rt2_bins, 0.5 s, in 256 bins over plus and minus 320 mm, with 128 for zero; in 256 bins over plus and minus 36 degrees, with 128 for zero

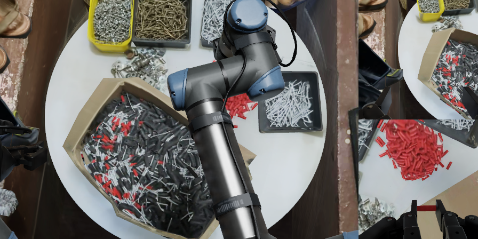R 640 -115 241, -5 5 -100, -87 -50 2, 26. L 378 300 424, 48 -3 -88, -4 -100 1, 88. Camera 233 -46 1350, 24 3 -97, 11 -99 0

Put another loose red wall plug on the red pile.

0 128 127 128 128 128 128 254 128 128 128 128 128 128 0
